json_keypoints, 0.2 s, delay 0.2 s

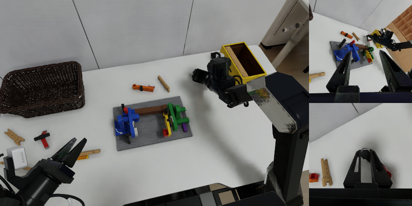R 509 -248 49, 85 9 -51, -16 -89 -42, 15. L 231 195 226, 78 -61 -15, -40 -66 63, 50. Camera 43 44 671, 49 -11 -86, -22 -98 0
{"right": {"points": [406.7, -258.7, 110.4, 512.0, -232.4, 56.2, 506.3, -264.1, 41.3]}, "left": {"points": [137.8, 268.5, 244.2, 216.9, 171.8, 248.1, 244.9, 218.0, 204.0]}}

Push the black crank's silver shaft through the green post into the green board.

{"right": {"points": [406.0, -258.8, 132.2, 510.1, -237.9, 75.2, 506.4, -258.8, 65.5]}, "left": {"points": [137.9, 268.4, 244.0, 216.9, 171.6, 248.1, 245.0, 218.1, 203.8]}}
